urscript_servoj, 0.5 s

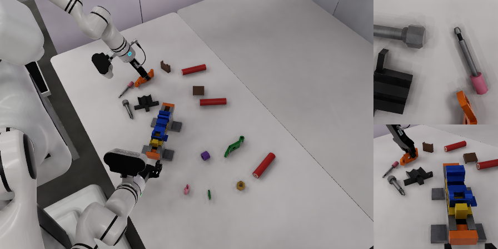R joints -14 93 -138 -105 -137 -14 -205, 253 -83 81, 53 59 -61, 73 -68 -2, 46. L joints -43 -79 155 73 130 38 -61, 420 286 26, 39 1 -92, -2 100 0, 19. Camera 115 -540 935, 29 50 -82, 86 -51 0
servoj([-0.2377, 1.6152, -2.4113, -1.8394, -2.3961, -0.2503, -3.5768]) # right
rq_move(69) # right
servoj([-0.7543, -1.3801, 2.7124, 1.2771, 2.2747, 0.6668, -1.0721]) # left
rq_move(179) # left

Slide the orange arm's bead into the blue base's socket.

rq_move(74) # right
servoj([-0.7536, -1.4139, 2.7178, 1.2308, 2.2807, 0.6480, -1.0624]) # left
rq_move(255) # left
